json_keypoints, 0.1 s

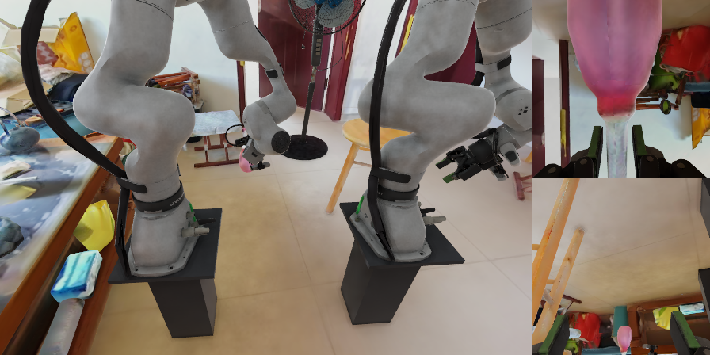R 200 -611 338, 22 60 -77, -94 34 -1, 91. L 460 95 368, 86 34 -39, -38 93 -1, 31. Camera -524 66 847, 82 -5 -57, -6 -100 0
{"right": {"points": [173.5, -683.4, 429.8, 252.1, -629.7, 338.2, 147.7, -592.4, 337.5]}, "left": {"points": [357.3, 53.5, 414.5, 450.5, 118.3, 367.9, 469.6, 71.1, 368.4]}}

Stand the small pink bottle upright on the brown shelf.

{"right": {"points": [173.6, -683.6, 430.0, 252.0, -629.8, 338.2, 147.8, -592.5, 337.8]}, "left": {"points": [361.9, 87.0, 398.7, 456.3, 147.7, 355.1, 465.8, 130.0, 355.6]}}
